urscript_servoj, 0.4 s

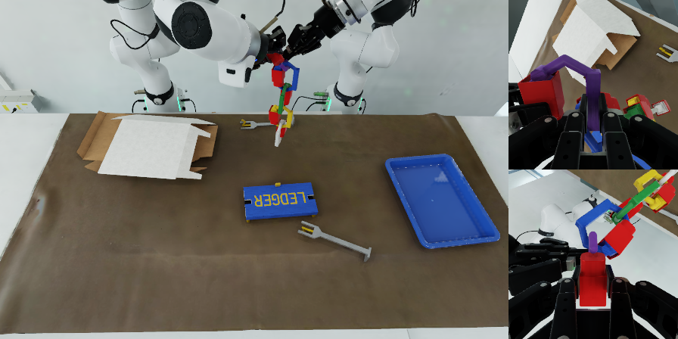R joints 20 12 8 -77 50 70 19, 353 31 417, -65 48 -58, 7 -73 -68, 32. L joints -32 -38 -4 -133 -44 118 129, 322 66 392, 5 -71 -70, -54 57 -62, 14. Camera 1041 -46 876, -58 3 -82, 2 100 2
servoj([0.3466, 0.2087, 0.1471, -1.3505, 0.8746, 1.2199, 0.3243]) # right
rq_move(163) # right
servoj([-0.5511, -0.6702, -0.0628, -2.3237, -0.7742, 2.0524, 2.2457]) # left
rq_move(215) # left

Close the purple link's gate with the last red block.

servoj([0.3478, 0.2341, 0.1486, -1.3229, 0.8782, 1.2053, 0.3190]) # right
rq_move(254) # right
servoj([-0.5559, -0.6535, -0.0580, -2.3083, -0.7591, 2.0620, 2.2557]) # left
rq_move(255) # left
